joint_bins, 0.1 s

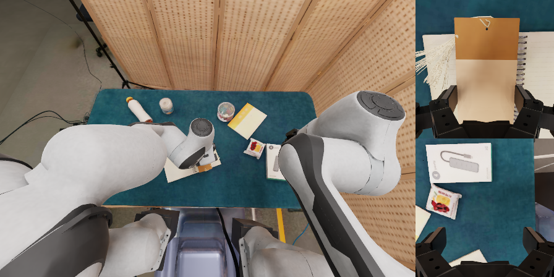R joints -1 -41 1 -154 1 113 46, 327 -249 309, -1 0 -100, -100 3 1, 85. L joints 10 5 -36 -153 13 156 73, 369 62 81, 1 4 -100, -42 91 3, 63. Camera 153 14 847, 37 3 -93, 11 -99 1

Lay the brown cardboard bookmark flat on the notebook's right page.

128 128 128 128 128 128 128 255 124 133 134 129 135 131 122 70
